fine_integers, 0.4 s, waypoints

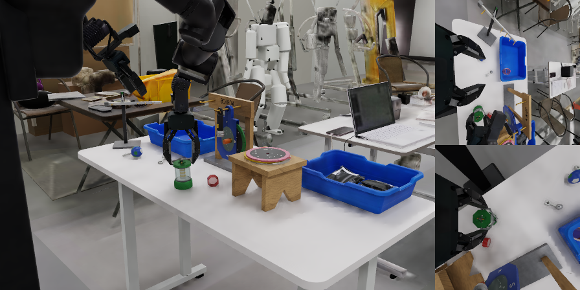R 347 -7 81, 0 1 -100, 84 -54 -1, 66. L 361 247 267, 55 -5 -84, -7 -100 1, 75. Camera -436 -1059 540, 64 71 -30, 75 -67 -1
34715,-747,8098,-27489,-15011,3,6574,36113,24691,26702,29817,-1077,8923,7464

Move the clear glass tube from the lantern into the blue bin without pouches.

34125,-657,7999,-24901,-19031,47,2428,36109,24683,26704,29829,-1105,8936,7404
